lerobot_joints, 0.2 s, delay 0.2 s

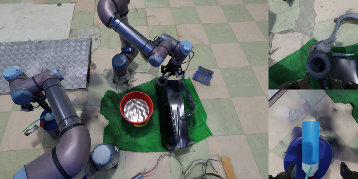R joints 220 -91 101 -87 -88 -102, -381 -102 255, 10 -20 -97, 78 -59 21, 87. L joints 63 -100 120 -101 -96 66, 360 254 181, -19 -4 -98, 98 -4 -19, 36. Camera 179 -367 1136, -4 45 -89, 100 9 0
{"right_j1.pos": 220.3, "right_j2.pos": -91.2, "right_j3.pos": 100.6, "right_j4.pos": -86.5, "right_j5.pos": -87.6, "right_j6.pos": -102.0, "right_grip.pos": 100, "left_j1.pos": 62.8, "left_j2.pos": -100.1, "left_j3.pos": 119.6, "left_j4.pos": -100.6, "left_j5.pos": -96.5, "left_j6.pos": 66.0, "left_grip.pos": 41}

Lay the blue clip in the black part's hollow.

{"right_j1.pos": 220.3, "right_j2.pos": -91.3, "right_j3.pos": 100.6, "right_j4.pos": -86.5, "right_j5.pos": -87.6, "right_j6.pos": -102.0, "right_grip.pos": 100, "left_j1.pos": 42.1, "left_j2.pos": -93.2, "left_j3.pos": 111.1, "left_j4.pos": -102.7, "left_j5.pos": -96.0, "left_j6.pos": 37.5, "left_grip.pos": 41}
